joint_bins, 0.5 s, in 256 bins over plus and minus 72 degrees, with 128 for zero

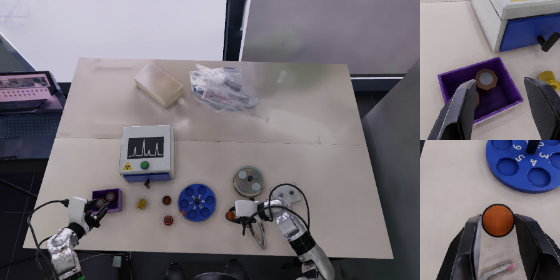R joints -31 -48 28 -9 18 26 68, 256 -60 47, -1 77 -64, 100 3 2, 29. L joints 7 62 37 6 -42 41 -51, 278 360 95, 80 -29 -52, -24 -96 16, 42. Camera 78 15 985, 43 0 -90, 2 -100 0

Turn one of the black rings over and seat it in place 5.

150 136 116 125 128 92 116 0 121 131 120 127 112 148 115 135
